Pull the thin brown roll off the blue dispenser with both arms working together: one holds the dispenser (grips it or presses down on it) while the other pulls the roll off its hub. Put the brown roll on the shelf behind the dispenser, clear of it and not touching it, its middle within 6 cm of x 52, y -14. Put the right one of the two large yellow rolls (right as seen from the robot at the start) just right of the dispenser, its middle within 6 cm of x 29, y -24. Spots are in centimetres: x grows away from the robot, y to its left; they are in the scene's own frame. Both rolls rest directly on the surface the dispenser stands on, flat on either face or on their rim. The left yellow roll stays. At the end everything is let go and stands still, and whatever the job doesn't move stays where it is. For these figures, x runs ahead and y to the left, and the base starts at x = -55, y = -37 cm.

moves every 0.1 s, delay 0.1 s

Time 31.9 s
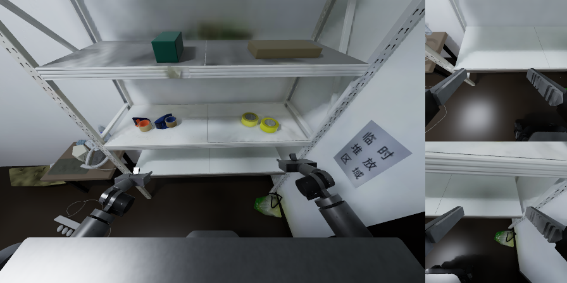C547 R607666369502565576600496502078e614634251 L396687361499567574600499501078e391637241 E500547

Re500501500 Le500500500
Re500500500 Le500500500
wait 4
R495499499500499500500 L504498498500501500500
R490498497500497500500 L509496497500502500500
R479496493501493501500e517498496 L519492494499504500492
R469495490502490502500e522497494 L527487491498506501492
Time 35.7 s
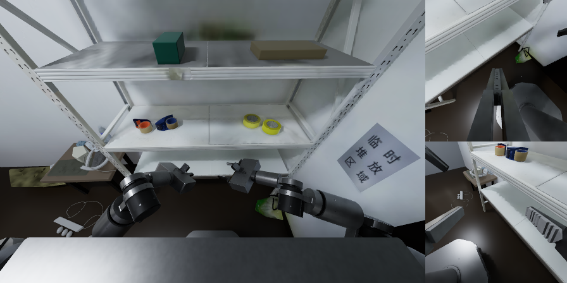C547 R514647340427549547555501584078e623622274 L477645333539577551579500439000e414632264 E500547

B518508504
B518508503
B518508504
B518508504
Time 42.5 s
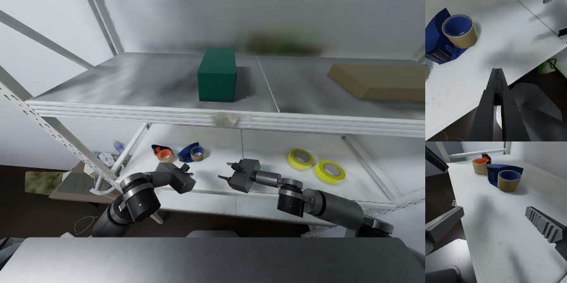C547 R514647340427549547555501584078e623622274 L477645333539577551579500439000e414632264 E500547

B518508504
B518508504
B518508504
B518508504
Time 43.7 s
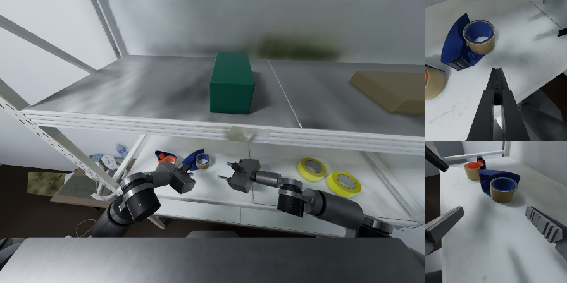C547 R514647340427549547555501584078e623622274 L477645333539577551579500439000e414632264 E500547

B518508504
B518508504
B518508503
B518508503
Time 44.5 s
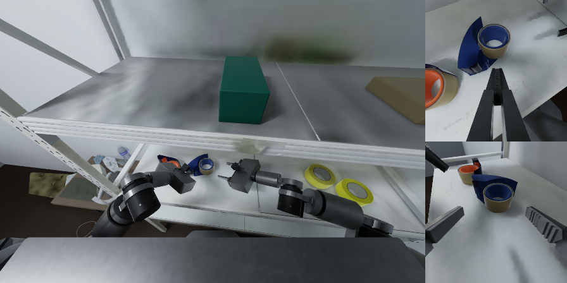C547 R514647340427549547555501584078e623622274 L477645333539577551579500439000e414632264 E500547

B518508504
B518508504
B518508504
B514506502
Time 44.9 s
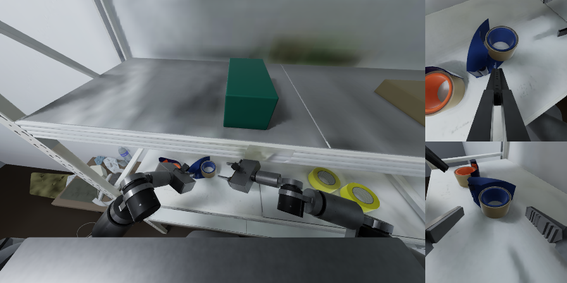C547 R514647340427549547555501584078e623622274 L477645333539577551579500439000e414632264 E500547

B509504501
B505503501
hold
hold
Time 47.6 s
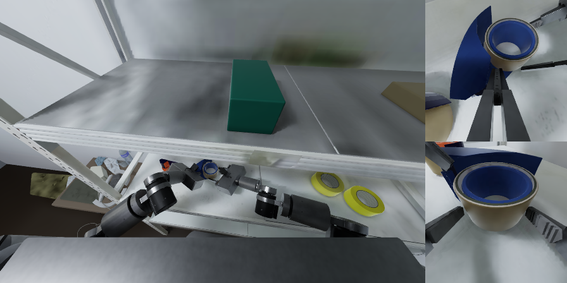C547 R502666346430550551559500581078e608626273 L484658342539576552579500439000e411631267 E500547

L502501501
L502501500
hold
hold
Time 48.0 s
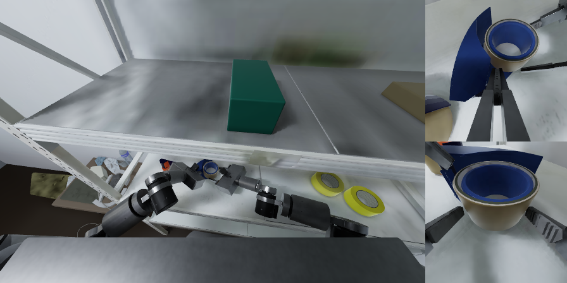C547 R503667347431550552559499580078e608625273 L485658342539576552579501439000e412631268 E500547

L500500500
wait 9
R500500500500500500460 L500501500
R500500500500500500460
R500501499500500500460
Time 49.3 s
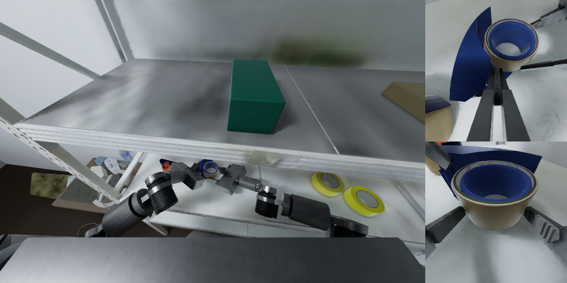C547 R503667347431550552560499580074e608625273 L485658342539576552579501439000e412631268 E500547

R500501499500500500460
R500500500500500500460
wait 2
R500496500
R499492500
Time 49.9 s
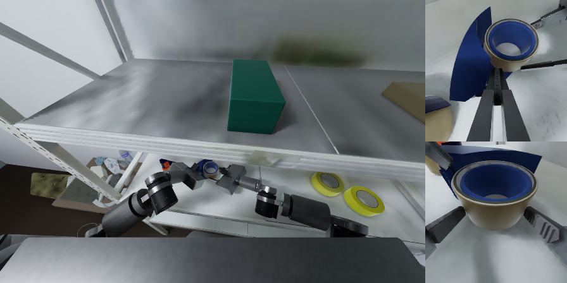C547 R503667347431550552560500580074e608625273 L485658342539576552579501439000e412631268 E500547

R500486500
R500481500
R499480500 L501500500
R499480500
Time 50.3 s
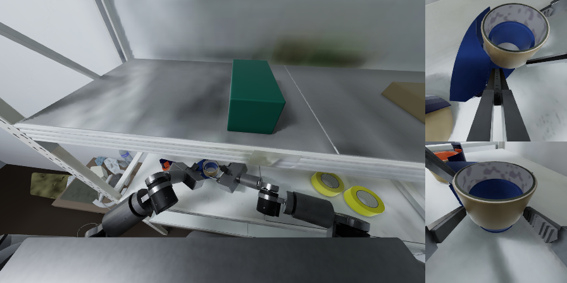C547 R503660347431551552560500580072e610624275 L485658343539576552579501439000e412631268 E500547

R500479500
R500479500
R500485500500500500460
R500490500500500500460
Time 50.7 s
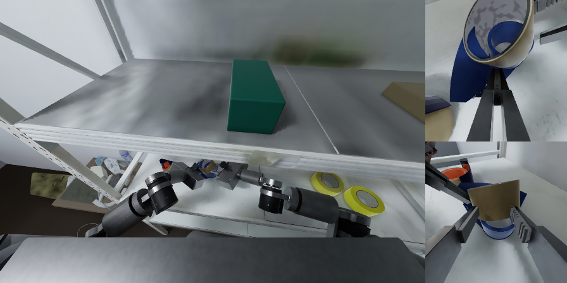C547 R502651346430550551559500581035e611622278 L485658343539576552579501439000e412631268 E500547

R500495500500500500469
R500500500500500500492
R500500500
hold
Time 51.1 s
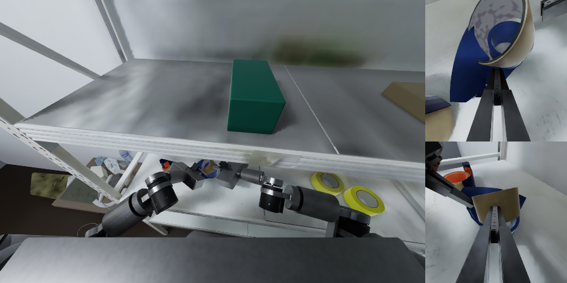C547 R501649346430550551559501581000e611621279 L485658343539576552579501439000e412631268 E500547

L500501499
R501501500500500500514 L499498499498498499514
R502502499500500500507 L498495499497496498506
R504504497500500500504 L495488498496493495500
R506505496500500500507 L493482498495490492500
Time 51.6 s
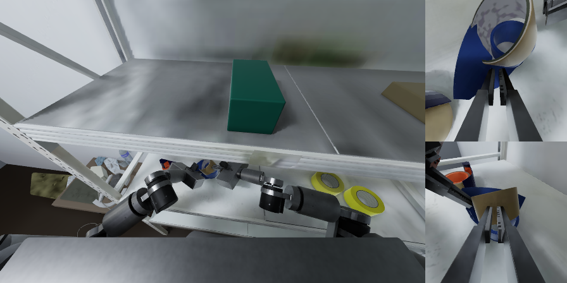C547 R502649345430550551559501581009e611621279 L484657342538577551582497443005e413631268 E500547

R507506495500500500512 L495481500494489492505e502497505
R507506495500500500510 L497482502493488492505e501495510
R506507496500500500512 L501486505494489491506
R505507497500501500511 L504490508494489491505
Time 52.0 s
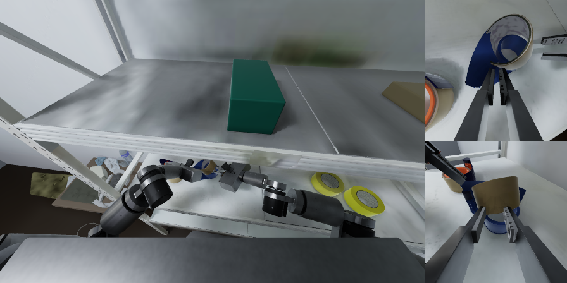C547 R504652343430550551559501581026e614623276 L482650342539578550589481459008e415630269 E500547

R505509498500501500513 L508494512493487491507
R505512498500500500511 L512496516492486490506e503491516
R503514499500500500513 L514497517492486489506e499490521
R502515500500500500511 L514496518493486490505
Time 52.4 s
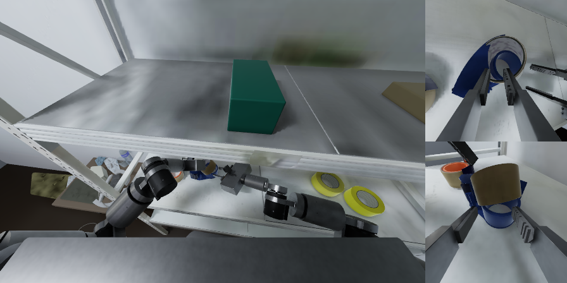C547 R506655342430549551559501581047e615624274 L486647347541577549591463482019e420627272 E500547

R502515501500500500512e502501498 L514497518493486490507
R502515501500500500510 L515497518493486490506e504489516
R502514500500499500512 L513498516493488491505e497488521
R502514501500500500510 L511497515494490492500
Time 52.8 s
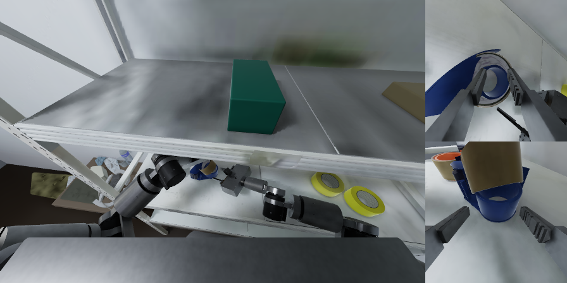C547 R507661343430549551559501581068e615625272 L493646355542576549585449507029e423622278 E500547

R502510501500500500506 L507498511496492494500
R501506500 L505498506498496497500e493494512
R501503500 L502499503e491496511
L500499502
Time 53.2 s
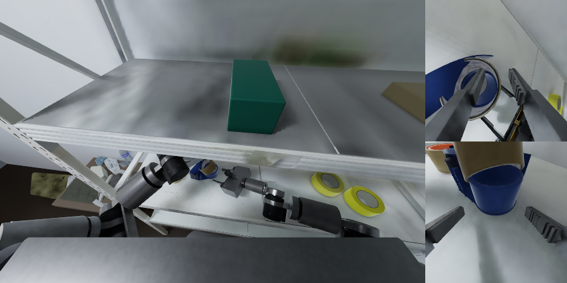C547 R508666343430549551559501581077e615626271 L496645358543576549580443518031e422619283 E500547

hold
hold
R496502503 L503504499501499500500
R492503506 L507508499
R490502508 L510512498500498501500e496498506
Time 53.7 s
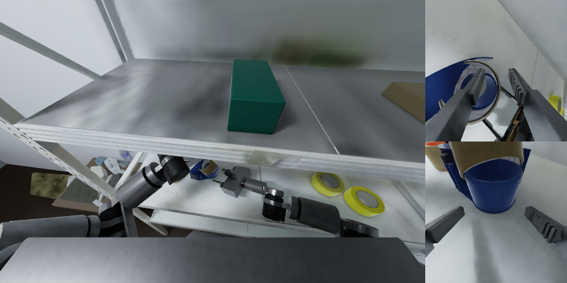C547 R508667344430550551560500580077e614626271 L496646359542576550580443518031e422619283 E500547

R488502509 L512514497501498501500e496497507
R488502508 L510512498502499501500
R491502507 L507510499
R495501503501500500488 L504505499
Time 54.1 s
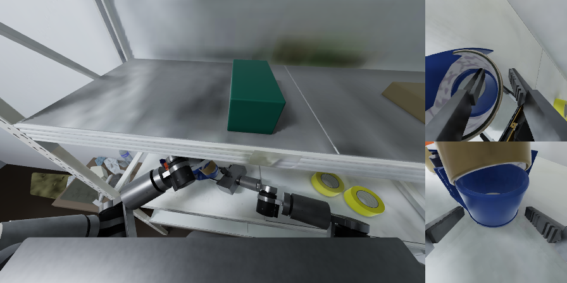C547 R503668348430550551559500581077e609625274 L500652358540576552580444520031e422618284 E500547

R498500500501500500488 Le498498504
Le497498504
hold
hold
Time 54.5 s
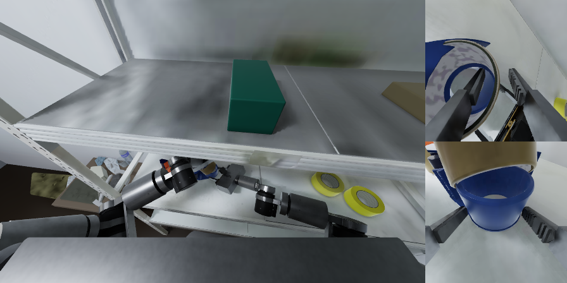C547 R502668348430549552559500581069e608625274 L502652357540576552580444520031e422618284 E500547

R500500500500500500507
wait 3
L500501500500499500469
L500501500500499500469
L500500500500500500490
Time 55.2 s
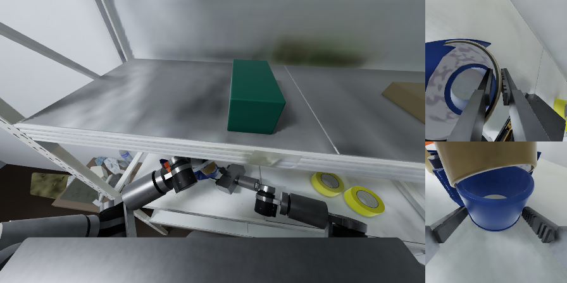C547 R502668348430549552559500581068e608625274 L501653357540576552580444521008e422618284 E500547

L500500500500500500494
L500501500500500500493
L500501500500500500493
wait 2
L500499500501500502493
L500498500501500504493
L501495499503502507493
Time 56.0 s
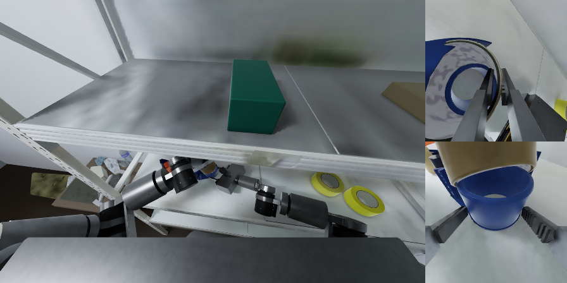C547 R502668348430549552559499581068e608625274 L501653357539576552581445520008e422618284 E500547

L502492498505504510493
L503490498507507513493
L504488497508510515493
L504487495509513516493
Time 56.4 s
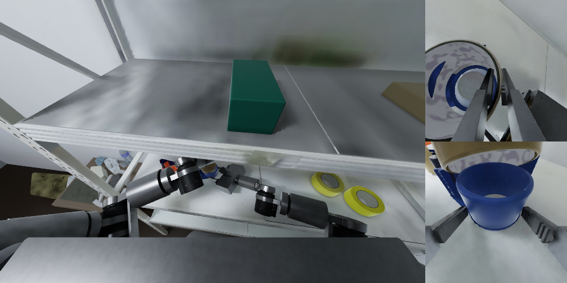C547 R502668348430549552559499581068e608625274 L502649357530577556590458509008e425614287 E500547

L503488494510515517493
L502489494509516517493
L502489494507517516493
R500498499 L502489494505515514493
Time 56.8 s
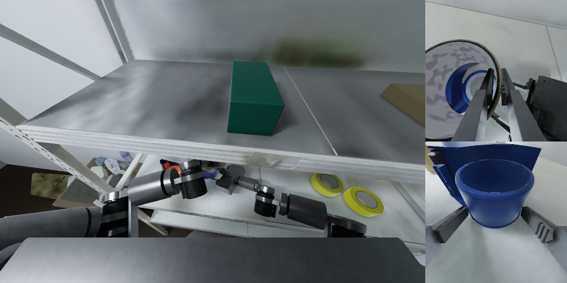C547 R502670348430550552559500581067e607625273 L503647354526576559596483480008e427611289 E500547

L501491494505513513493
R500503499 L501493495503508509493
R500506499 L501494497501504506493
R500508498 L501495499501502504493
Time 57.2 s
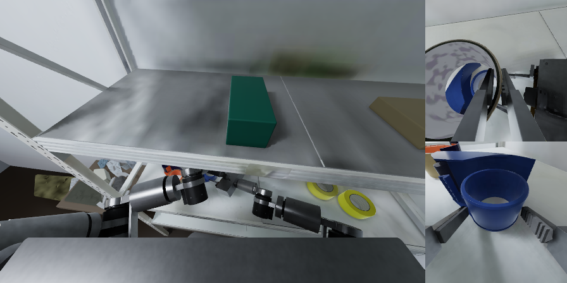C547 R502678349430549552560500580066e603627270 L503654352526577559593498462008e427615286 E500547

R500510497 L501497500
R500511497e499506498 L501498500e500503502
R500511496e505515502 L501497500e500511505
R500515495500498498500e506519501 Le500514506
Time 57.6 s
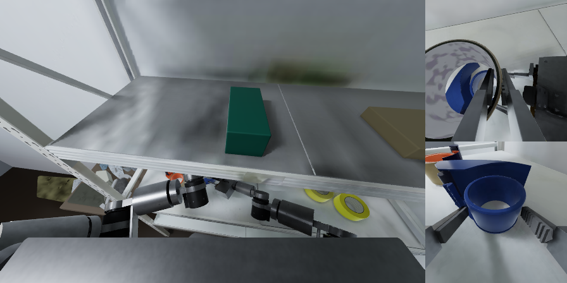C547 R501683349430548553561501580066e598628268 L503661352525577559592500461008e427616284 E500547

R500514495e506519501 Le500515505
R501511497501498498500e507519501 Le500515505
R500507497502498498500e509519502 Le500515505
R499504497e511518504 Le500515505
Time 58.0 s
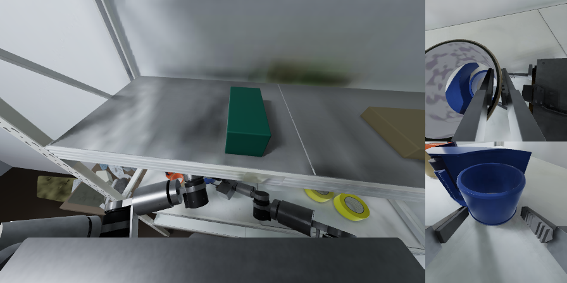C547 R502687349430549552561501580066e598628267 L504661352525577559592500461008e427616284 E500547

R500502499e512518505 Le500515505
R501502499e512518504 Le500515505
Re512519504 Le500515505
Re512518504 Le500515505
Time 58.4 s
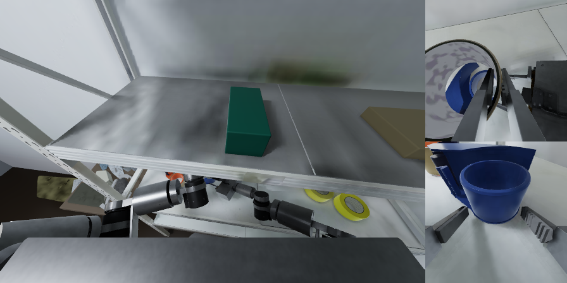C547 R502687348430549552560500580066e597628267 L504661352525577559592500461008e427616284 E500547

Re512518504 Le500515505
Re512518504 Le500515505
Re512518504 Le500515505
R504499497500500500514 L500500500500500500493
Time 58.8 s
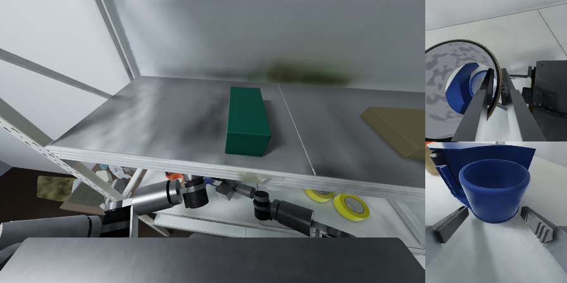C547 R502688348430549552560500580066e598628267 L504661352525577559592500461008e427616284 E500547

R509498493
R519495487500499499495 L500500499500502500493
R528493482500500499492 L500501499500504500494
R541491482 L500501498500505500493e499507491
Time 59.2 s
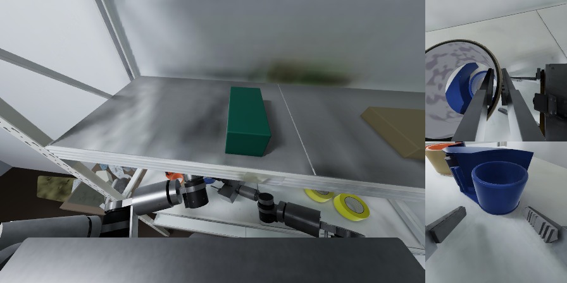C547 R507685344430549551559500581072e608628267 L504660352526577559591500459008e426617284 E500547

R549486480 L499502498500505500493e500509488
R555482483499502499500 L499504497499505500493
R557478486499505499500 L499502498500506500493
R557475494499512498500 L499502498500506500493
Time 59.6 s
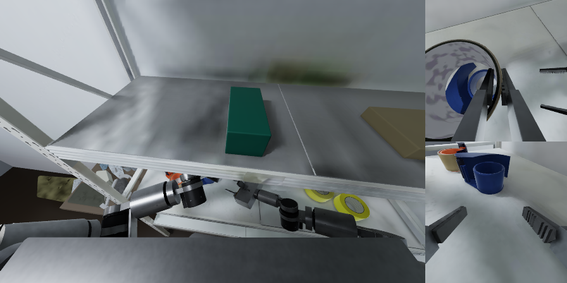C547 R527678336431550553561500579070e631624263 L504661351531577556588500452008e425619281 E500547

R557472499498519498500 L499502498500507500493e496506494
R556471501497521498493 L499502498500507500493e497506492
R553469502497520498493 L500502497500506500493
R554470502497520498495 L500502498500506500493
